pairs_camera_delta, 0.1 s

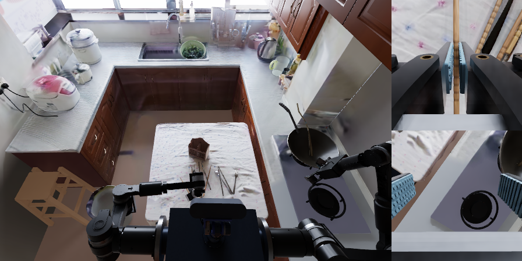R 560 202 939, 0 34 94, 78 -59 21, 84. L -31 431 1293, -14 37 92, 87 -40 29, 6. Camera 1338, 0 -62 -79

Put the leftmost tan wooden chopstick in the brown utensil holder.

L: position x=+0 y=-45 z=-30 rotation rx=-2.6 ry=+2.2 rz=-9.4 grip=-6
